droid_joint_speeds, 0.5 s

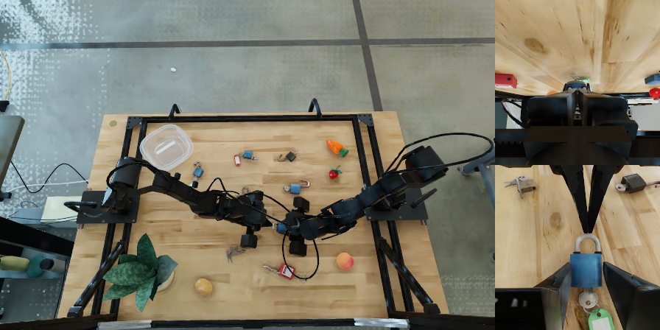R joints 24 96 32 14 22 25, -84 -107 31, 11 69 -71, 99 -16 0, 30. L joints -2 120 60 24 1 1, -76 -59 44, -12 -81 -57, 99 -16 1, 0. Camera -312 10 1037, 42 0 -91, -1 -100 -1

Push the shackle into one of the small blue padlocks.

[-0.17, 0.15, 0.50, -0.86, -0.35, 0.00, 0.77, 0.00, -0.04, -0.08, 0.04, 0.00, 0.00, 1.00]
